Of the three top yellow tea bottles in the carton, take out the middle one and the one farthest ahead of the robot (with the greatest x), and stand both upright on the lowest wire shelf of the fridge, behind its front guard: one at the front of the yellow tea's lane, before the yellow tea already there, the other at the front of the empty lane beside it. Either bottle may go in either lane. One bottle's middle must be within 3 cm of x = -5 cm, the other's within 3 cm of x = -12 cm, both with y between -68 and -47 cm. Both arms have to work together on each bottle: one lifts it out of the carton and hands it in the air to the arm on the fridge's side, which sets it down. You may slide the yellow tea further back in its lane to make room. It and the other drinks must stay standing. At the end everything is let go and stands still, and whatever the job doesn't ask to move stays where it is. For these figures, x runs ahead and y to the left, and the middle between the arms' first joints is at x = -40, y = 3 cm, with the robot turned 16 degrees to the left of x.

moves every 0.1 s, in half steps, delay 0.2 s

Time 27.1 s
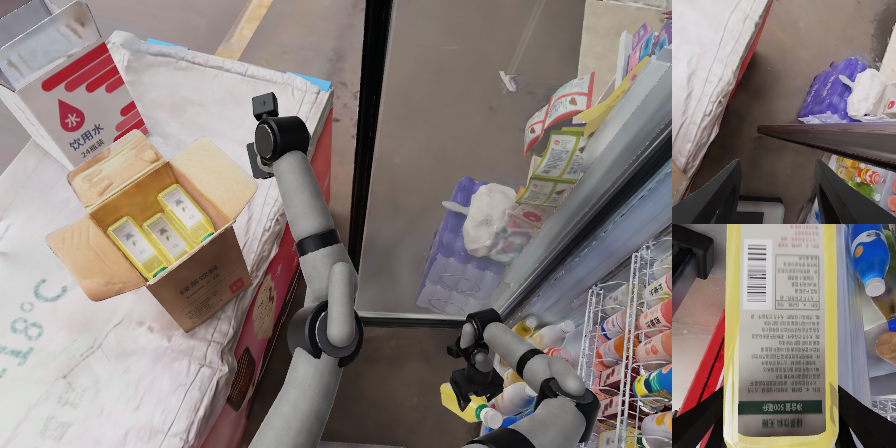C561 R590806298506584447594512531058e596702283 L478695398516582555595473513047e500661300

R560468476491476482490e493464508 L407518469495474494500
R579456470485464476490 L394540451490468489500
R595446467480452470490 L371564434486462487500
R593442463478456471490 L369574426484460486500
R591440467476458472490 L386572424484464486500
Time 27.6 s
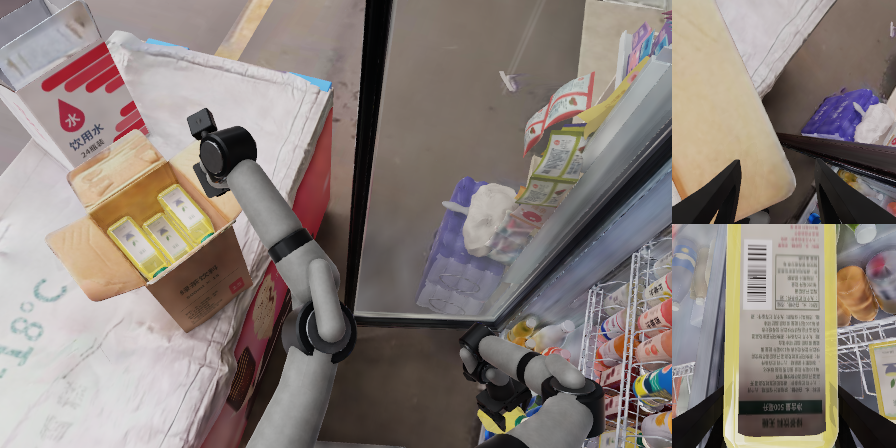C561 R610798288543572445579499561058e596695283 L454697390508582557587467536047e497661301

R579444475477464473490e477468516 L408570430484470486500
R564450485479468477490e477478516 L420564437485474488500
R540464499488478486490 L441548452488482490500e469490500
R530470502492486488490 L455538460490486494500e476486497
R512480498495496494490 L467514476496492500500
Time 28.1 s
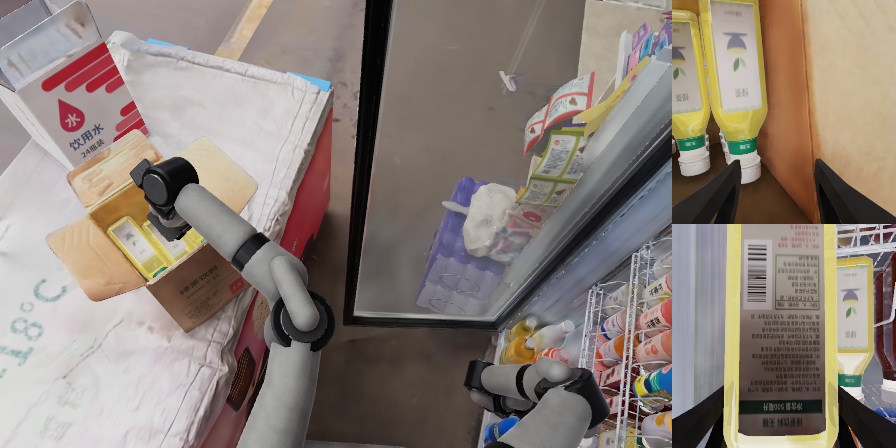C561 R631787279574548453554499584058e593690284 L434712375506587549572462558047e491663303

R504488495 L479498490
R501490502 L486506491
R502492499 L487512489496496500500
R502492499 L485512488494496501500
R502492499 L485512488495496503500
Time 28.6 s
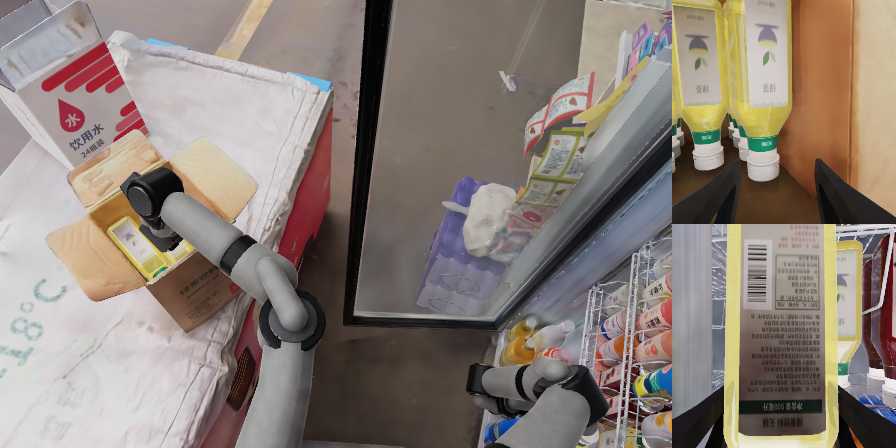C561 R633785279577545455550500586058e592689285 L430714373506587548569461561047e488661303

R502492499 L485512488496496502500
R502492499 L485512488496496502500
R502492499 L485510488496496502500
R502492499 L485512488494496501500
R502492499 L485512488494496501500
R502492499 L487512489496496500500
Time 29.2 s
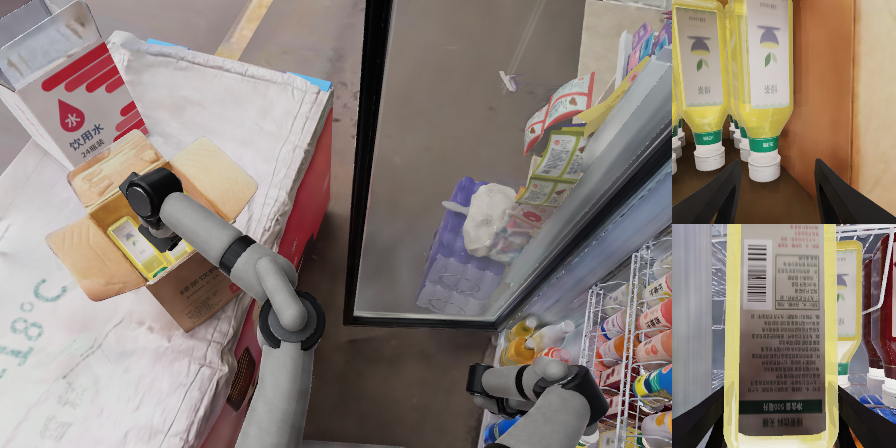C561 R633785279577545455551500586058e592688285 L430714373506587548569461561047e488661303

R504492498 L485512488496496502500
R502492499 L485512488495496503500
R501496497 L485512488494494501500
R501496497 L485510488496496500500
R501496497 L485512488496496502500
